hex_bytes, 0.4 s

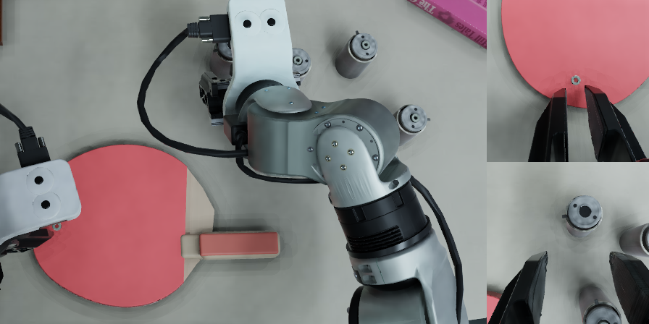R 102 669 253, -11 82 56, 99 1 17, 47. L -66 700 115, 47 87 15, 30 0 -95, 13. Camera 733, 16 96 25, 99 -16 0

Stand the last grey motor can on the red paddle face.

8448138187FC7C58136A4800800800800800800D6C
